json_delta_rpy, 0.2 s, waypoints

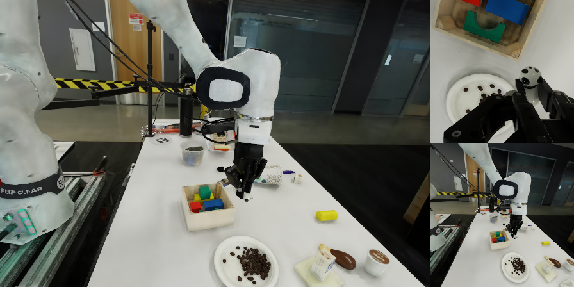R 527 -66 126, 2 -3 -100, 87 49 1, 23. Camera 351 -505 463, 18 90 -40, 98 -16 9

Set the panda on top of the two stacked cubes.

{"arm": {"position": {"x": 31.6, "y": -27.6, "z": 1.0}, "rotation": {"roll": 1.8, "pitch": 1.7, "yaw": 0.1}, "grip": 0.00}}
